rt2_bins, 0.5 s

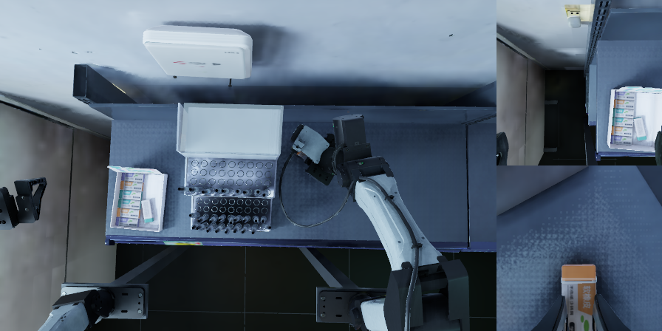R 360 -183 18, 21 39 -90, 86 -51 -2, 19. L 276 355 301, 46 1 -89, 1 -100 0, 98. Camera 266 -53 900, 8 2 -100, 1 -100 -2

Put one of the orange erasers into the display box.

0 108 121 159 128 129 127 255 128 128 128 128 128 128 0
